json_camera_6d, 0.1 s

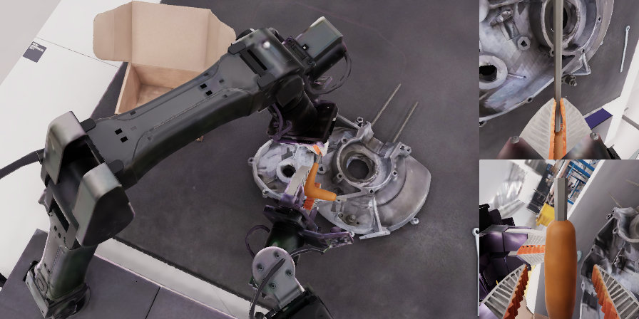R 116 37 604, 41 -84 35, 45 52 73, 55. L 136 -19 616, 51 49 71, 77 11 -63, 5. Camera 750, 0 -33 -94
{"right": {"position": [0.116, 0.037, 0.604], "rotation": [0.798, 0.139, -0.587, 0.447, 0.517, 0.730], "gripper": 0.055}, "left": {"position": [0.136, -0.019, 0.616], "rotation": [0.389, -0.865, 0.316, 0.767, 0.114, -0.632], "gripper": 0.005}}

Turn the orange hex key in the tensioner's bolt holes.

{"right": {"position": [0.116, 0.037, 0.604], "rotation": [0.797, 0.139, -0.587, 0.447, 0.517, 0.730], "gripper": 0.050}, "left": {"position": [0.136, -0.019, 0.615], "rotation": [0.390, -0.865, 0.317, 0.766, 0.113, -0.633], "gripper": 0.000}}
